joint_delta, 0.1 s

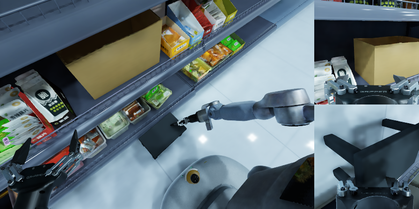R joints -38 72 -34 18 -96 7 41, 428 -157 -390, 48 61 -63, -3 73 69, 70. L joints 91 -47 -56 -124 -45 20 22, 468 275 196, 86 -46 -21, -47 -88 -1, 103. Camera 231 147 537, 37 -30 -88, -63 -78 0

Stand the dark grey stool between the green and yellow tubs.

R491482507535512517514459 L500500500500500500500501
